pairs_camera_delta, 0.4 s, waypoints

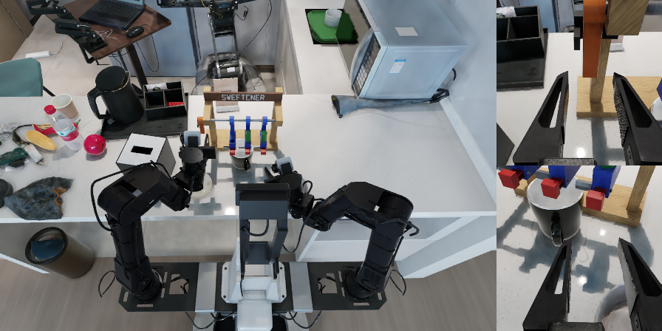R 76 9 896, -33 -58 74, 94 -28 20, 34. L -154 -91 904, -1 -76 65, 100 0 1, 33. Camera 904, 1 -55 -84

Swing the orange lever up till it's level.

R: position x=+0 y=+1 z=+0 rotation rx=+0.0 ry=-0.1 rz=-0.1 grip=+1 | L: position x=-1 y=-26 z=+30 rotation rx=-0.4 ry=-0.1 rz=+0.3 grip=-5
